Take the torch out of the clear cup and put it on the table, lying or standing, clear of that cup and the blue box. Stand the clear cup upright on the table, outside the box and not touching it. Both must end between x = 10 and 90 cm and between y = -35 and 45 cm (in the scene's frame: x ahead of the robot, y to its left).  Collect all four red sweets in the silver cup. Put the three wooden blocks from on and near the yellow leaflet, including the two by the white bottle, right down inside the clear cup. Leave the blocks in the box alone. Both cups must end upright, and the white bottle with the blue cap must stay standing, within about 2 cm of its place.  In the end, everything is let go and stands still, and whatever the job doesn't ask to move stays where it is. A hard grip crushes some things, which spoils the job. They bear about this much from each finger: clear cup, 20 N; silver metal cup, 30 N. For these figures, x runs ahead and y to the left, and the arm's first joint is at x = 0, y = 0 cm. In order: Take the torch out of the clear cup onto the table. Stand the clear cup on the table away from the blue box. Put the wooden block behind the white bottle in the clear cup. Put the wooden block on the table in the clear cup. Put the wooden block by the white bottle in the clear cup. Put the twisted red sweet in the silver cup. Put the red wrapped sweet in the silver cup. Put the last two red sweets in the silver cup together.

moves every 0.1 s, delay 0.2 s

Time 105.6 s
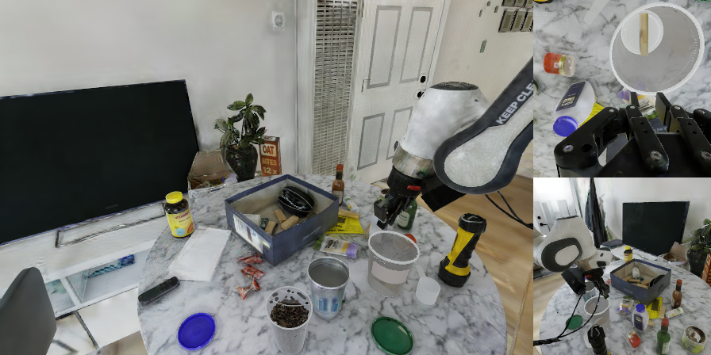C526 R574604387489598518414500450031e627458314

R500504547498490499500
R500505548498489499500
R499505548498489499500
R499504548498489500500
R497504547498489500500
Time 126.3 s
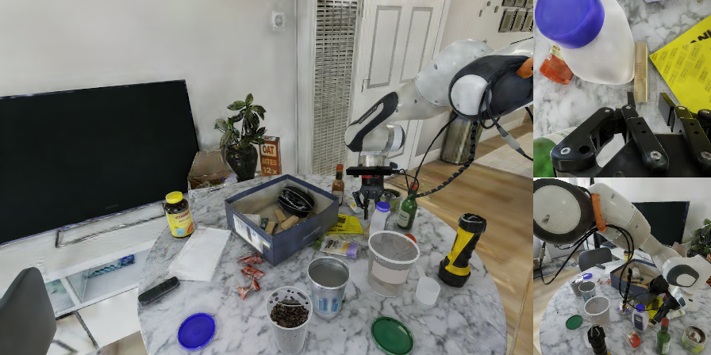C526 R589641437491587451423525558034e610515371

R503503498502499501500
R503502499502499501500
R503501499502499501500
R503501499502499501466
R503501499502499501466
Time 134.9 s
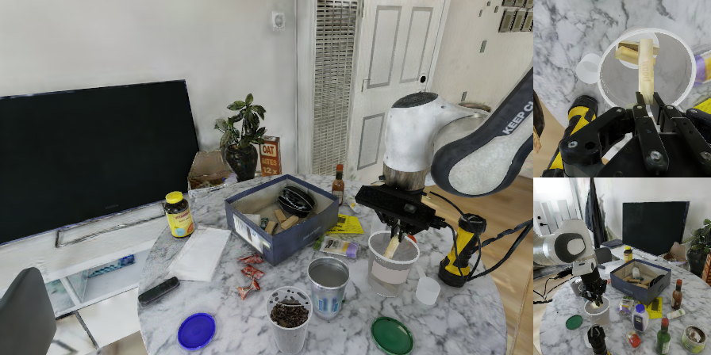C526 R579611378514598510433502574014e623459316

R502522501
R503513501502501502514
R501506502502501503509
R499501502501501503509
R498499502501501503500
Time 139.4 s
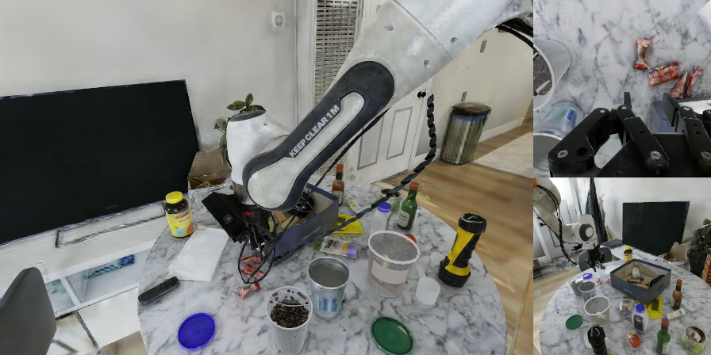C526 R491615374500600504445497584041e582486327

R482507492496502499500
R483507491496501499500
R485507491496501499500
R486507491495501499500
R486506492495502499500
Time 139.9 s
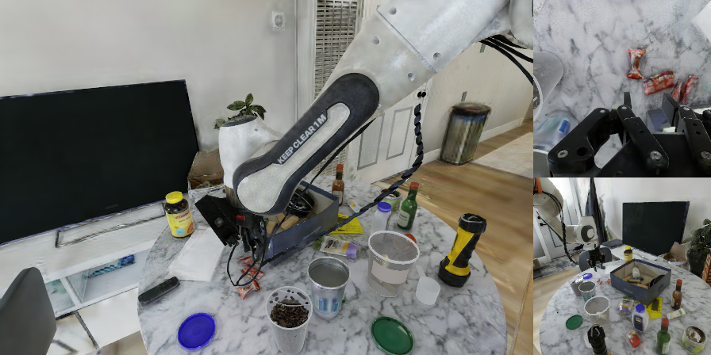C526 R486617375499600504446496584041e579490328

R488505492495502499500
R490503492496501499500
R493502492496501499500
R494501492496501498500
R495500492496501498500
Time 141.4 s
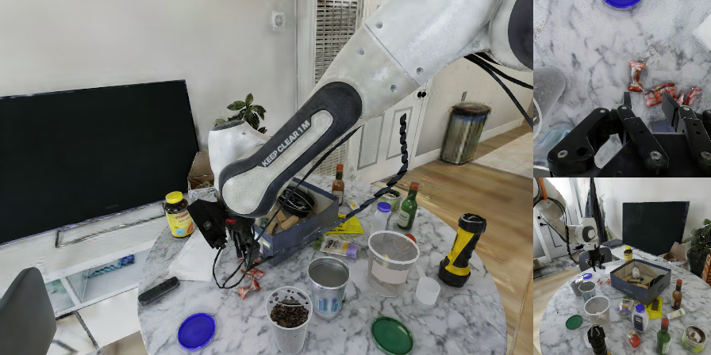C526 R482619373500600499448501585041e576495329

hold
hold
hold
R499513500
R498528501501499500500
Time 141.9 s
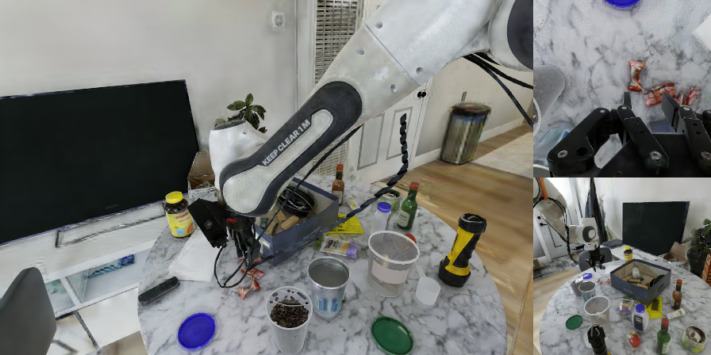C526 R482619373500600499447501585041e576495329

R497541502
R494551504
R491554505
R490554506
R490547506502499502500
R490540507502500503500
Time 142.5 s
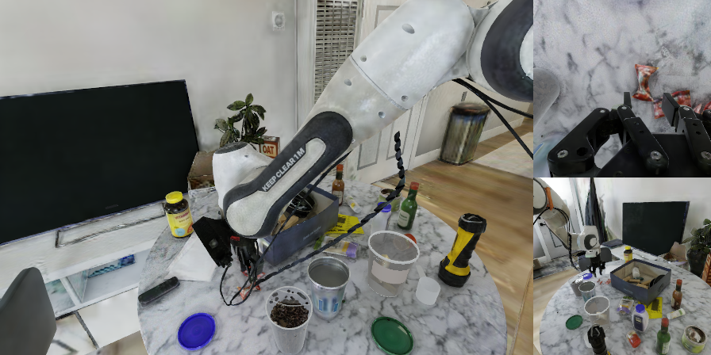C526 R484633372502600498447503585041e573502330

R493529505502500503500
R496521504502500503500
R497512504502500502500
R496506505502500502500
R495503505502500502500
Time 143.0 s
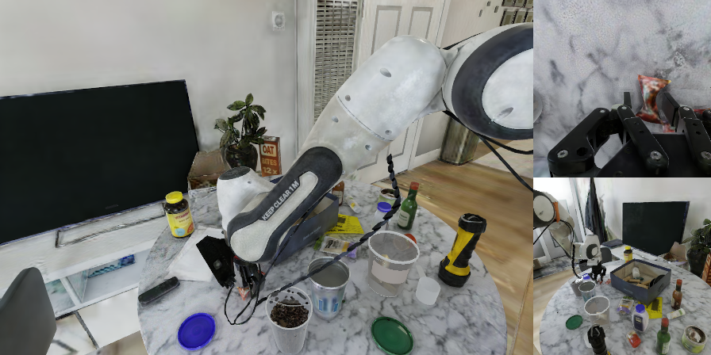C526 R484645371502600498447503585041e570510332

R495502506502500502500
R495502506502499502460
R496503505502499502460
R496503505502500502462
R498503503502500501471
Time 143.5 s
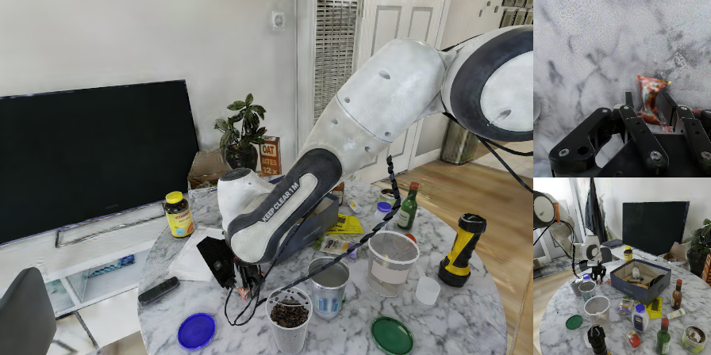C526 R483646372501600498447503585033e569510332

R500506502502500500475
R503508500501500500481
R503509500501500500481
R503509500501500500481
R503509500
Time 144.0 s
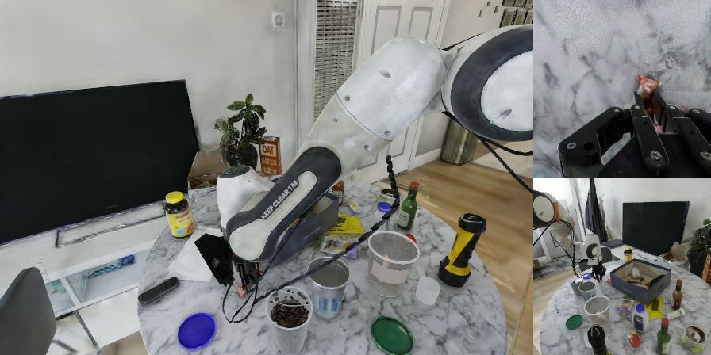C526 R482644373500600499447501585018e570509332

R504509500
R504508500
R504508500
R504487500
R504466500
R510454498
R517443494501499499490
R531445489500498498490
R543450485499497497490
R552457482499496496490
R555460482499496497490
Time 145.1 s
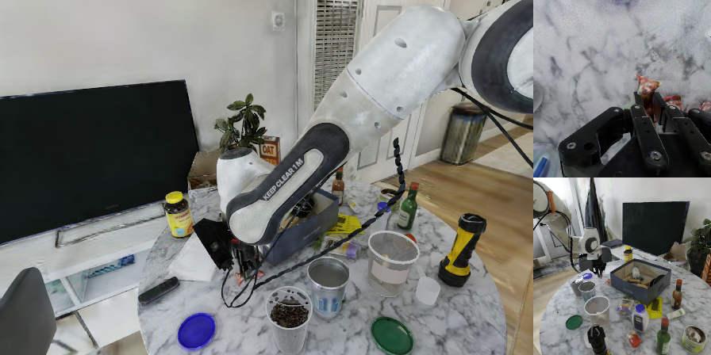C526 R482633374497600501446498584018e573502330

R555462482499496498490
R554462483500496499490
R553462483500497499490
R553461484500497499490
R553461484500497500490
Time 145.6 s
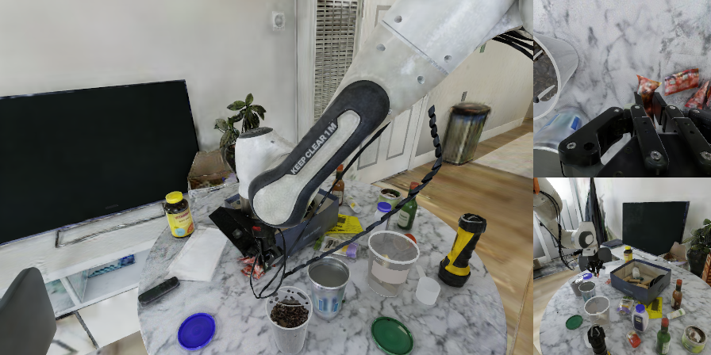C526 R496622370500600500442500581018e581487327

R553462484500497500490
R554464484500496500490
R554467484500494500490
R553478484500494500490
R549487485500495501490
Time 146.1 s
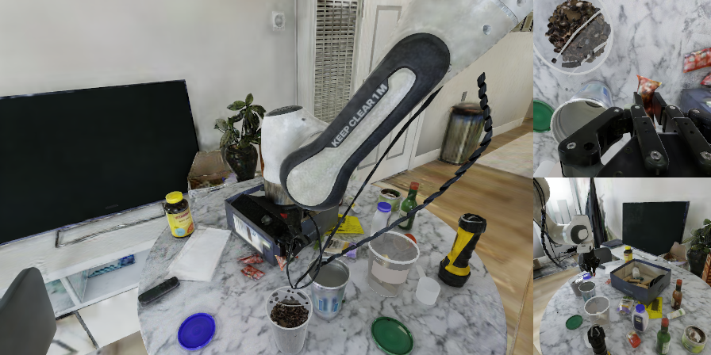C526 R510612366501600500439501579018e592474322

R544494487500496501490
R533496489
R528497490
R524496491
R522496492
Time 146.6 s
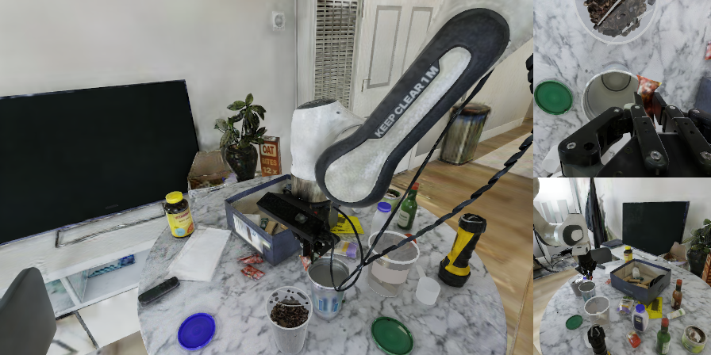C526 R523610363500600499435501576018e600468319

R521495492
R520495493
R519494493
R518494493500499500490
R518494493
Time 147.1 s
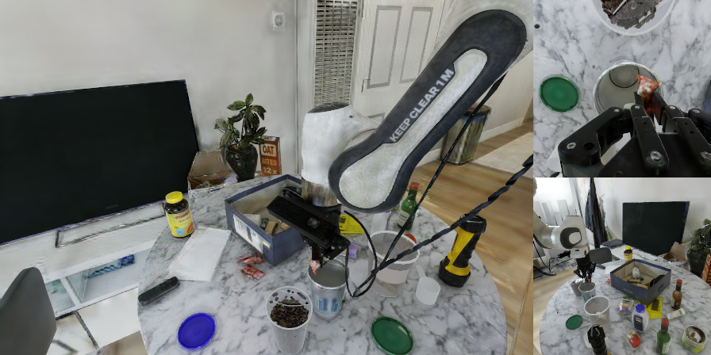C526 R527611362500600499435501576018e602467319

R515494494
R512493495
R510493496
R509493496
R509493497
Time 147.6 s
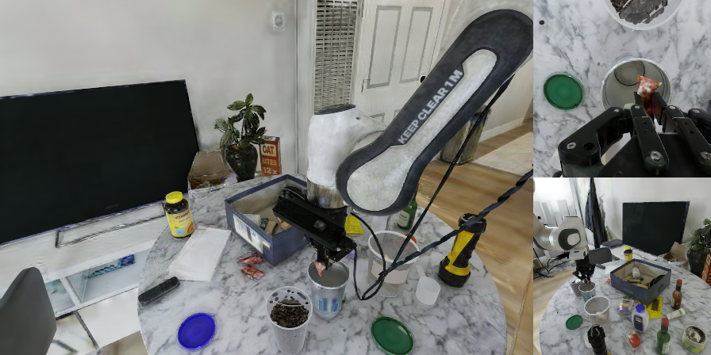C526 R530612361501600499435501576018e603466318

R509493496
R508493497
R506494497
R503496498
hold
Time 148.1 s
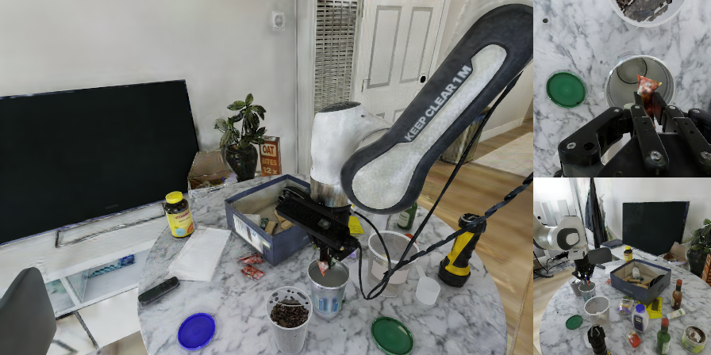C526 R532610360500600499434501576018e605465317

hold
R499502500
R498503500
R498503501
R498502501
R499502501
R499502501
R499502501
R498502501
R498502501
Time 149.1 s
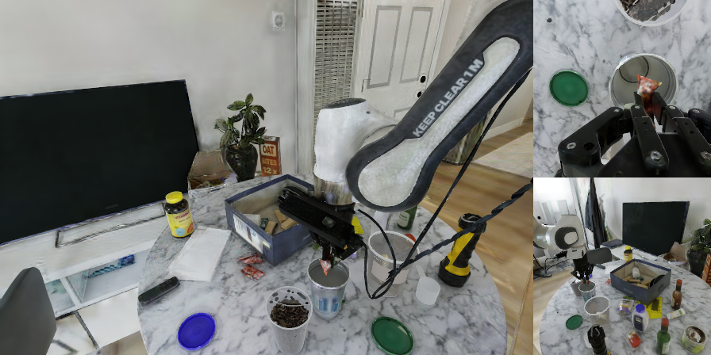C526 R532609359500600499434500575018e607464317

R498501502
R498501502
R498500502
hold
hold
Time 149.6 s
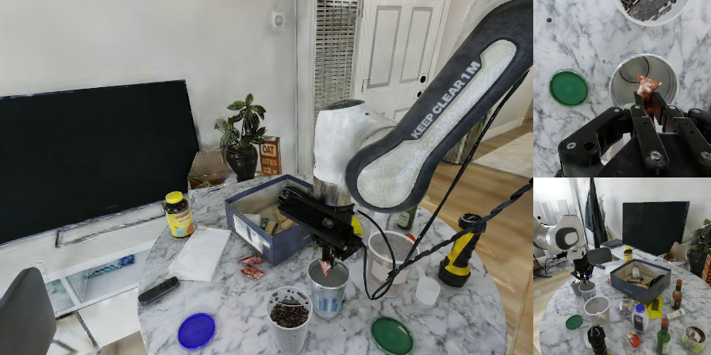C526 R532610359500600499434501575018e606464317

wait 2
R497509500
R494517501
R493526501
R493532500
R494533500
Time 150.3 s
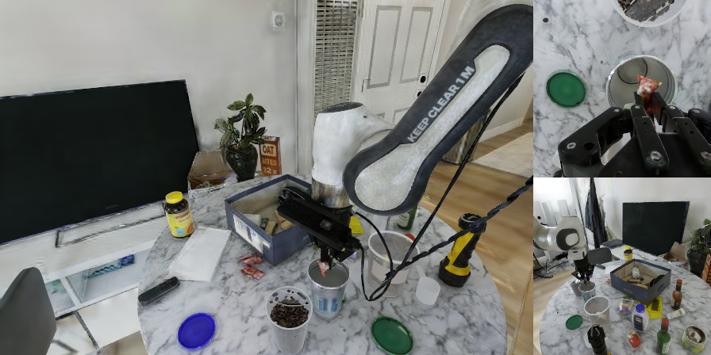C526 R531612360500600500434500575018e604465318

R496533500
R500526498
R504520496
R504511497500500500514
R502504497500500500510
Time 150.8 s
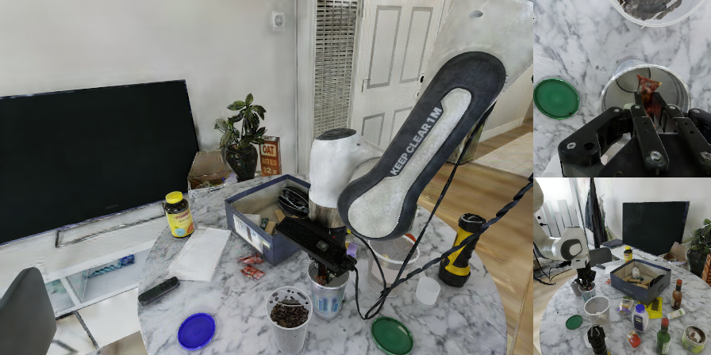C526 R531623360500600500434501575018e597471322

R501500498500500501510
R501498498
R501498498
R502498497
R502499497
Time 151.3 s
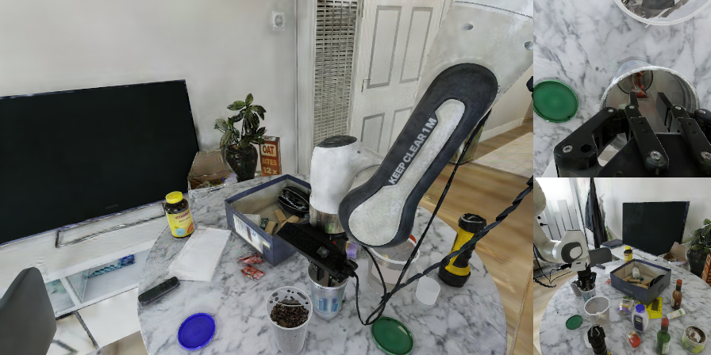C526 R531625360500600500434500575028e596472323

R503499497
R503498498
R502498498
R501497499
R500476499
R500455499
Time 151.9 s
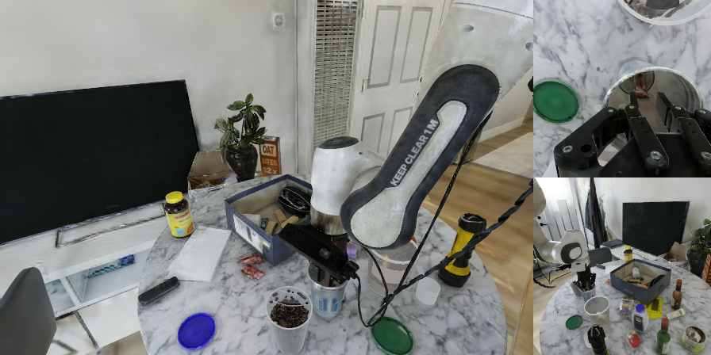C526 R532626359500600500434500575028e596471322

R494446502
R490444504499499499500
R481457509499498498500
R472472514499497498500
R464487518499497497540
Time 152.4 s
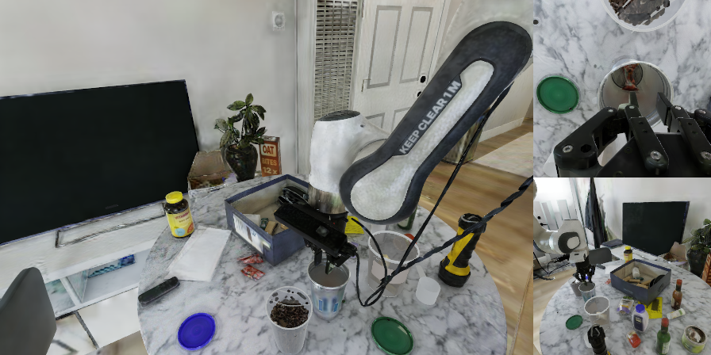C526 R529612361498600501433498574028e602467319

R459496520499497497540
R455503522499497496540
R453508523498497496535
R452511524498497496526
R451512524498497497517
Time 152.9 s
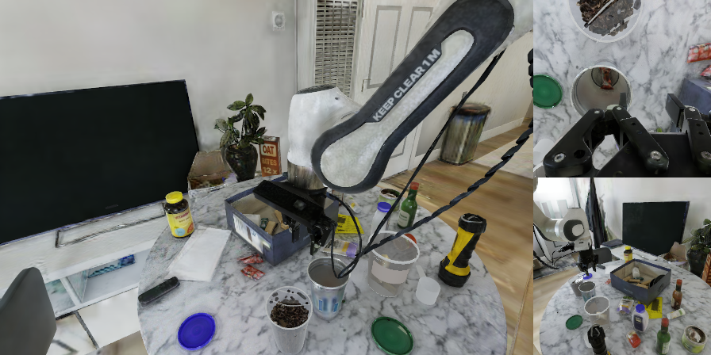C526 R517604367497600501430497572055e601468319

R451515524498497497508
R451517524499496497500
R452521524499496497500
R453525523498496497500
R465522517498498497500
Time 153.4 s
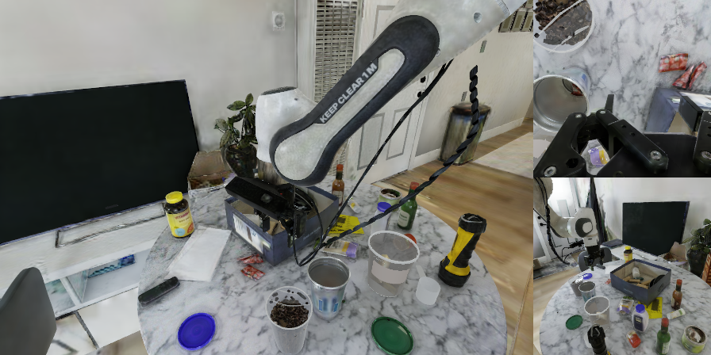C526 R502605376497600501427497568077e591476325

R468525515498498497500
R472525514498498497500
R474523513498498497500
R479519510499499497500
R482518509499499497500
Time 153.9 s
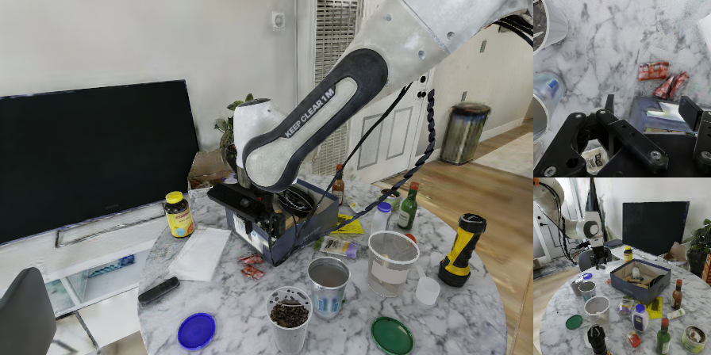C526 R492611382498600501425498566077e583486329

R485517508
R486516507
R488516506
R489515506
R490515505499499498500
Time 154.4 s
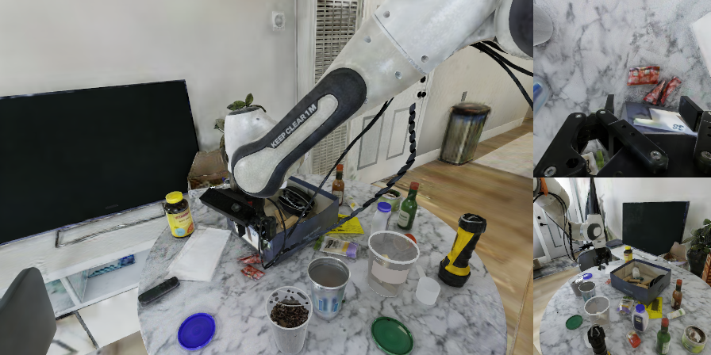C526 R487615384498600501424498565077e579492331

R490514505
R490514505498499498500
R492512504498499497500
R494510503498500497500
R496508502
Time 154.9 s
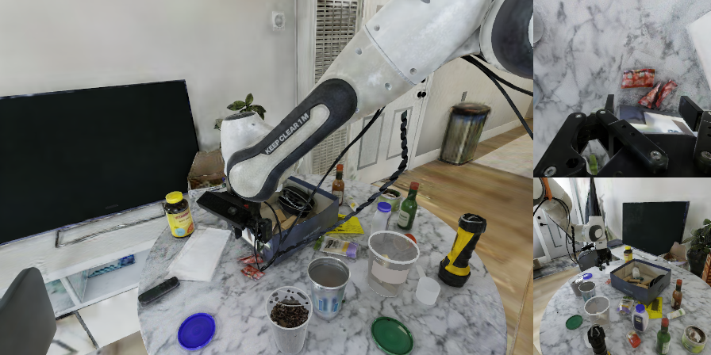C526 R484618386498600501423498564077e577496332

R497507502
R498507501
R498507501
R497506501
R497505501
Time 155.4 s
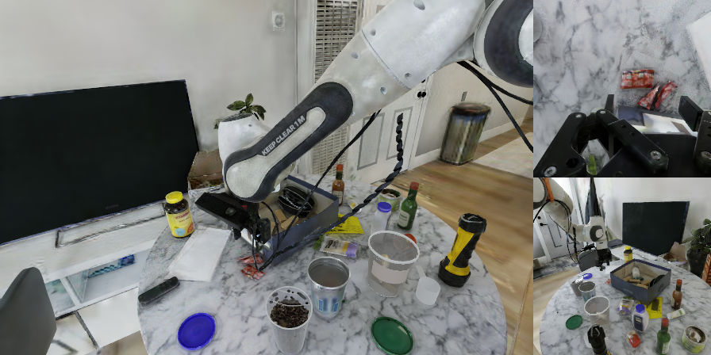C526 R484619386499600500423499564077e576498333

R498502501
hold
hold
R500498500
hold
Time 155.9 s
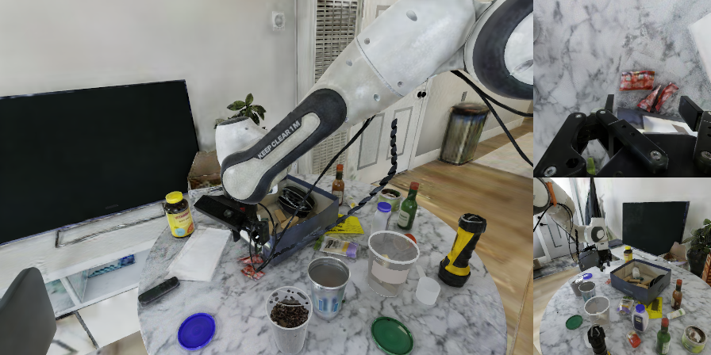C526 R483621386501600499423501564077e575501334

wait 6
R501514499
R501528499
R500541500
R498549501
R494539503
R491535505502500503500
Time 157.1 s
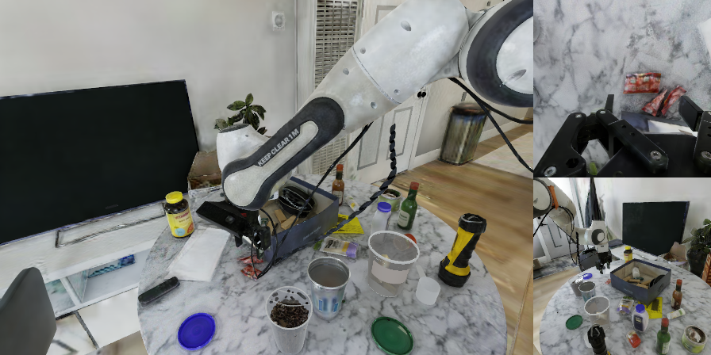C526 R484627385502600498423503564077e574503334

R490530506502500503500
R490527506502500503500
R490521506502500503500
R490519506502499503500
R491517506502499503500
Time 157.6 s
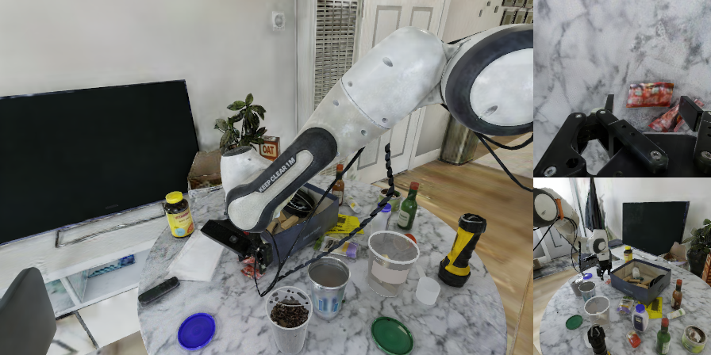C526 R485639385503600498423504564077e571510336

R491516505502499503500
R492515505502499503500
R492513505502499503500
R493513505502499503500
R494512504502499502500
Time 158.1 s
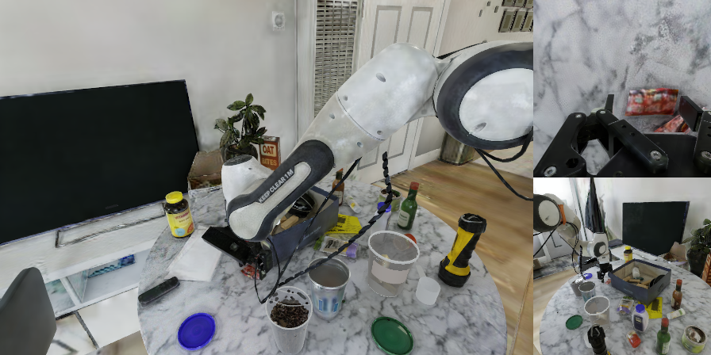C526 R485644385502600498423503564077e570514336

R494512504502499502500
R494509504502499502500
R493507505502499503500
R493505505502499503500
R493505505502499503500
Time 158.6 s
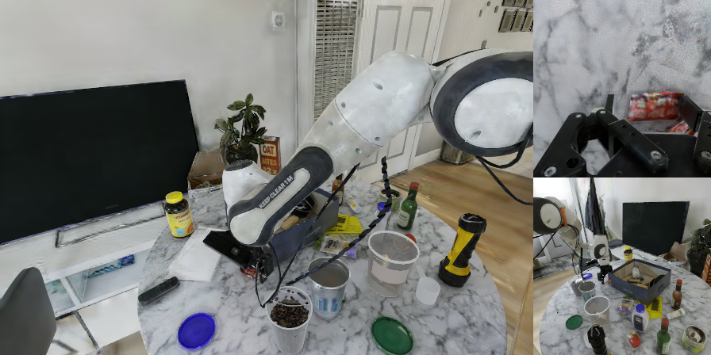C526 R485647385502600498423503564077e570516336

R494505505502499502500
R494505504502499502500
R495504504
R496503503
R498501502
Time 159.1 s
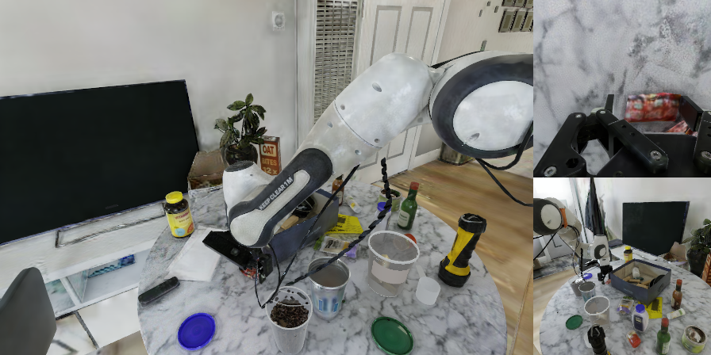C526 R484647385501600498423502564077e570516337

R499499502
hold
hold
hold
R501500498
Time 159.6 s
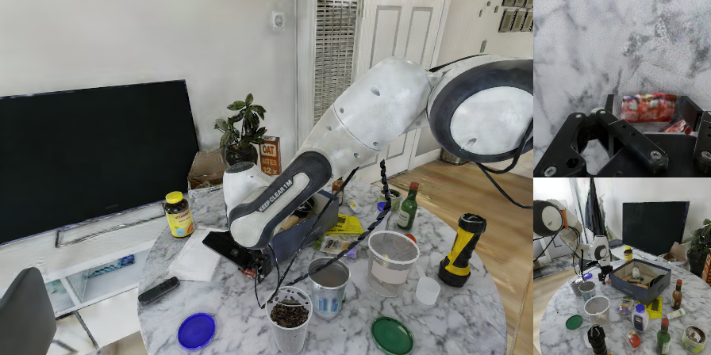C526 R483648386500600499423500564077e569518337

hold
hold
hold
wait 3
R502500499500501500460
R502500499500501500460
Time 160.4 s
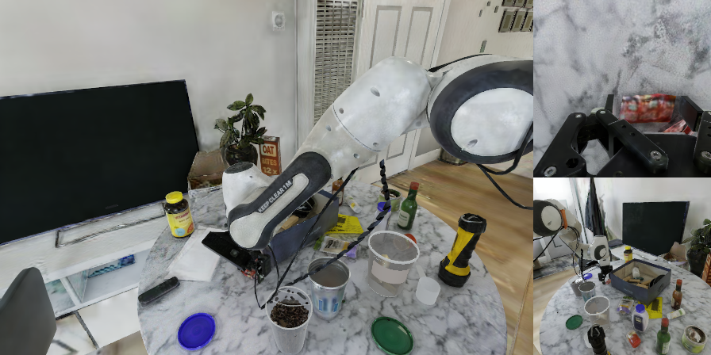C526 R483648386500600500423500563077e569518336

R501500499500501500460
R501499499500501500460
R501500499500500500460
R501499499500500500460
R501499499500500500460
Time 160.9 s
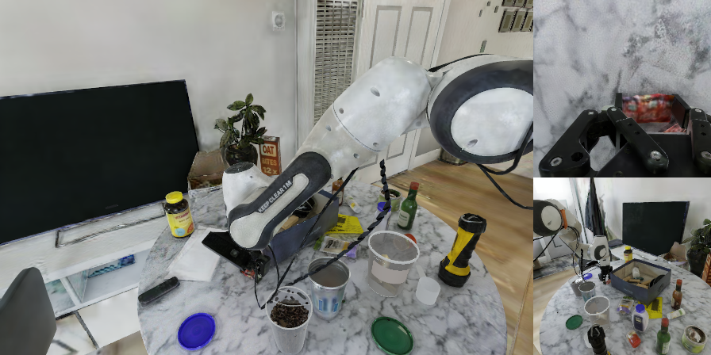C526 R483648386500600500423500563059e569517336

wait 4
R501478499
R501456499
R507444496500501500490
R515439492
R529446486499503498490
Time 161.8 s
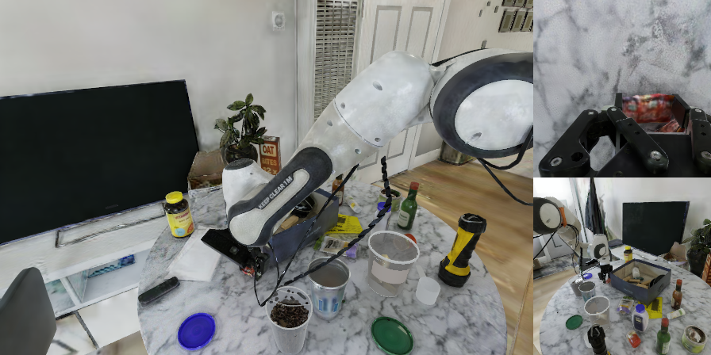C526 R482644386499600500423499564059e570514336

R539456481499503498490
R545464478499504498490
R546467477499504499490
R544468477500504500490
R543467478500504500490
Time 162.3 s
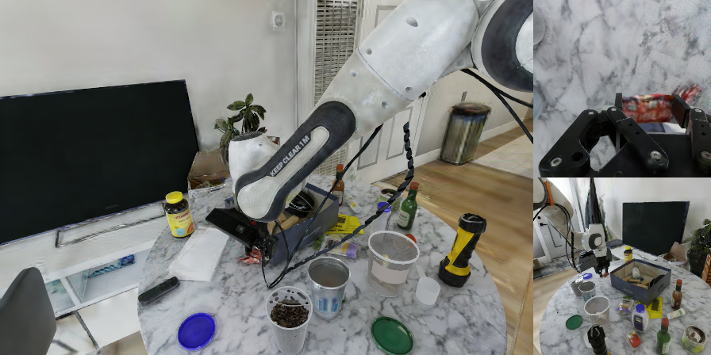C526 R491628382500600500425500566059e576497332

R542466478500503500490
R541465478501503501490
R540465479501503501490
R539465479501503501490
R539468478501504501490
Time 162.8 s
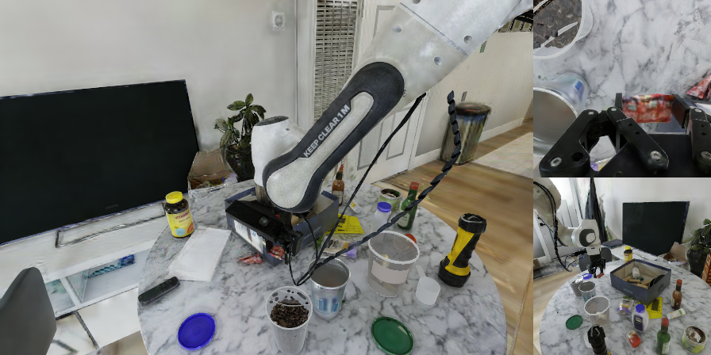C526 R505618374501600499428502569059e586482326

R539470479501504502490
R538480480501504502490
R535489482501503502490
R529496485501503502490
R518498490
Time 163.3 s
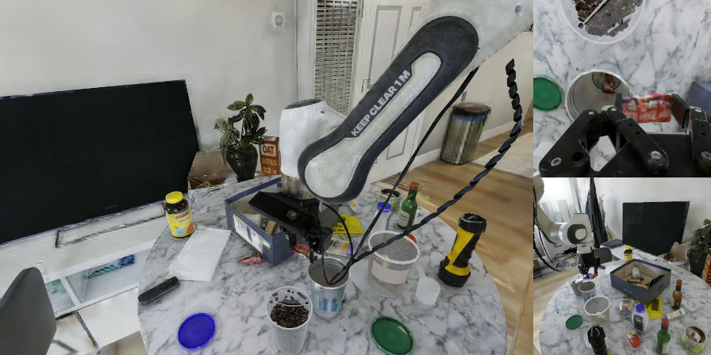C526 R520610366501600499432502573059e597470320

R512498493
R508497495
R506497496
R505496496
R504496497
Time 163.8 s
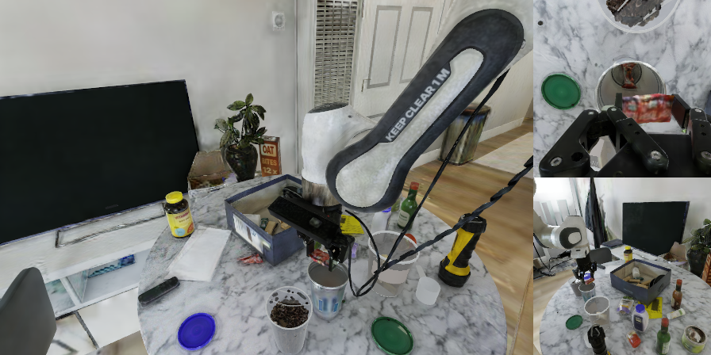C526 R528611361501600498434502575059e602467317

R503495497
R502495498
R502495498
R499495500
R497494501
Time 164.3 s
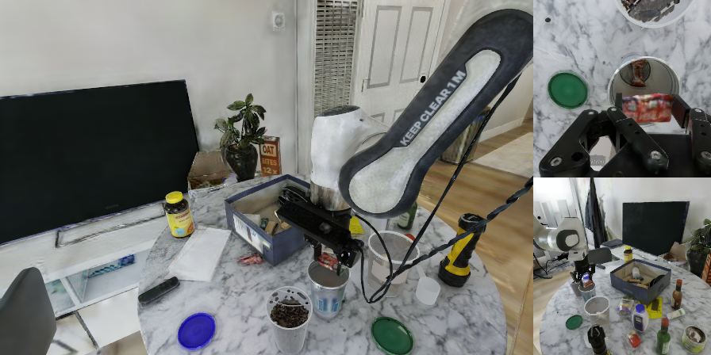C526 R532612359501600498434502575059e603465317

R494494502
R493493503
R493494503
R493494503
R494494503
R495496502
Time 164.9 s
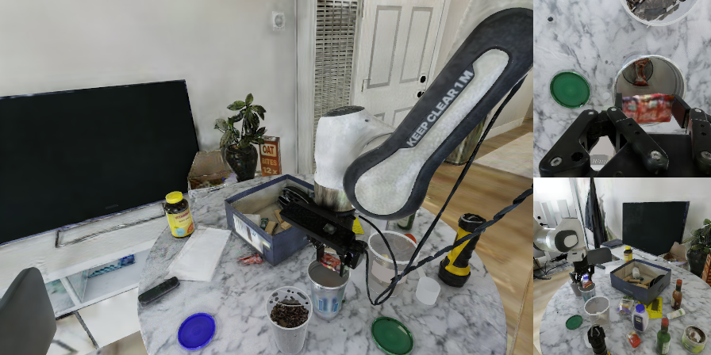C526 R533612358501600499434501575059e604465316

R497498502
R498500502
R498501502
R499501502
R499501501
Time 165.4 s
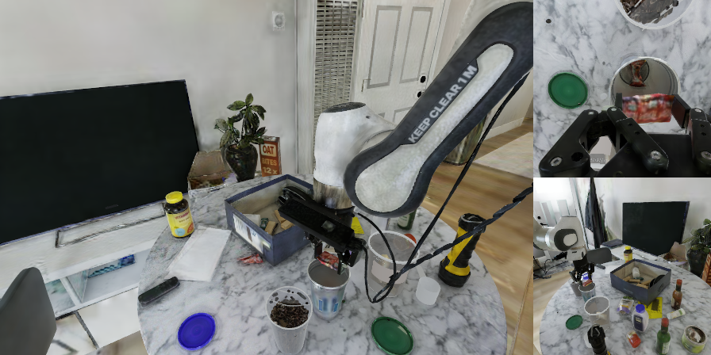C526 R532611359499600499434500575059e605465316

hold
hold
R500502501
R500502501
R500502501
R500502501
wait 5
